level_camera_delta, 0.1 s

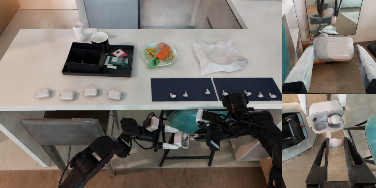R 213 658 326, -58 79 20, 32 -1 95, 23. L 143 698 335, 98 -9 -20, -20 -2 -98, 59. Camera 749, 1 79 62, 100 -1 0

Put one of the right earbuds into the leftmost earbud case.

R492503495499494498477 L500500500500500500460
